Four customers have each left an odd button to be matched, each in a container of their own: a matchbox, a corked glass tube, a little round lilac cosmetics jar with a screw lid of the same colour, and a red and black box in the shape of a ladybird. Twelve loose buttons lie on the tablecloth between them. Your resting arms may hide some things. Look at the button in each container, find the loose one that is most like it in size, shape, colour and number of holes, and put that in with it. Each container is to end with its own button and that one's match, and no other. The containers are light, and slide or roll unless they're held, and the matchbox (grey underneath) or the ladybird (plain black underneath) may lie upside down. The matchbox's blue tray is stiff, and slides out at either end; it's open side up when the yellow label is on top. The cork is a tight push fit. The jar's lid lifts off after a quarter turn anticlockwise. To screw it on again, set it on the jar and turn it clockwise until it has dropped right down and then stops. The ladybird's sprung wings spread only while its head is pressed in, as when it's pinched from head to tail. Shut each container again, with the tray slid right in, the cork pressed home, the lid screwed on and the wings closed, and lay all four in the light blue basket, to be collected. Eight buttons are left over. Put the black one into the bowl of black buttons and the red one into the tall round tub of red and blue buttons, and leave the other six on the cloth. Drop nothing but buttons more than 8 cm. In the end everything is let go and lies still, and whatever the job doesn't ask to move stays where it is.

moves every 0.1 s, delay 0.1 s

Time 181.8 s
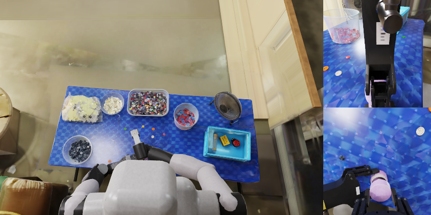C570 R477835296500600501595500532042e547743267 L476849295582549531536500407042e419745240

R498500499
R498500499
R498500499
hold
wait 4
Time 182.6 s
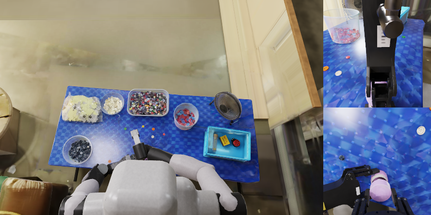C570 R477836296500600501595500532042e547743268 L476849295582549531536500407042e419745240

hold
Re503494513
Re505487526
R504499505e504482533
R505499507e502480533
R504499508e498479531
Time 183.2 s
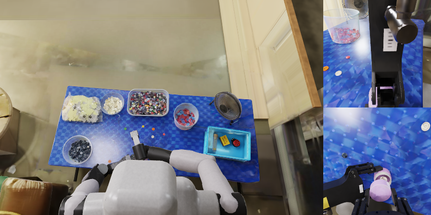C570 R476836294499600499595501531042e548738277 L476849295582549531536500407042e419745240

R504499507
R503499507
hold
hold
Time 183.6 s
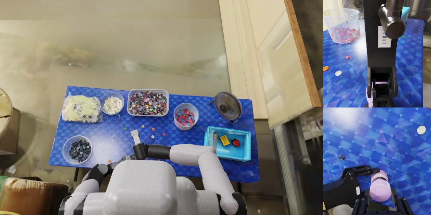C570 R477836296500600501595500532042e548734282 L476849295582549531536500407042e419745240

hold
R500506500
R500510499
R501510499
R500508499
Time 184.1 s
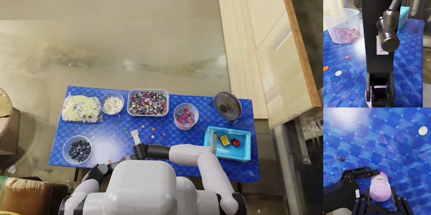C570 R477839296500600501595500531042e547734282 L476849295582549531536500407042e419745240

R500507499
R501507499
R501504500
R500503500
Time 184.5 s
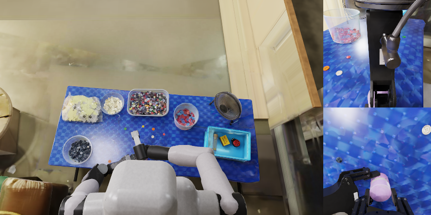C570 R477841296500600500595500532042e545735281 L476849295582549531536500407042e419745240

R500505500
R500506500
R501505500
R501503500
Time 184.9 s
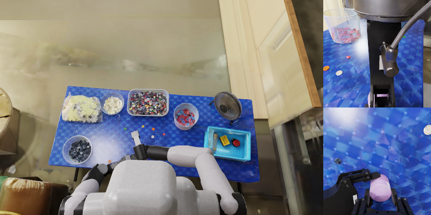C570 R477843296500600501595500531042e544735281 L476849295582549531536500407042e419745240

R500501500
hold
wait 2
R501500500500508500490
R501501500500516500490
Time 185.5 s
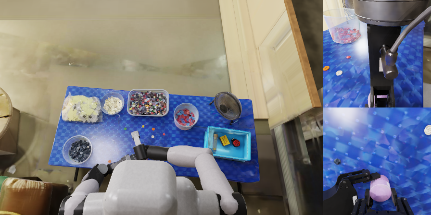C570 R477843296500600501596500530042e544736280 L476849295582549531536500407042e419745240

R500501500500533500490
R500501500500546500490
R501501500499550501490
R501501499499551501490
